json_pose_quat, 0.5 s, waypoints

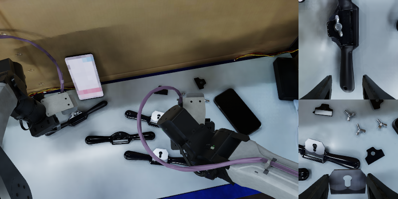R 304 -90 101, 57 -10 -82, -16 -99 1, 43. L 401 273 52, 4 -17 -98, -95 -32 2, 36. Camera 112 50 739, 41 -8 -91, -19 -98 0
{"right": {"position": [0.304, -0.090, 0.101], "rotation": [0.030, 0.950, -0.077, 0.302], "gripper": 0.043}, "left": {"position": [0.401, 0.273, 0.052], "rotation": [0.058, 0.809, -0.581, 0.065], "gripper": 0.036}}

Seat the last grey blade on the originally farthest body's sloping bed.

{"right": {"gripper": 0.039}, "left": {"position": [0.403, 0.268, 0.024], "rotation": [0.053, 0.810, -0.579, 0.070]}}
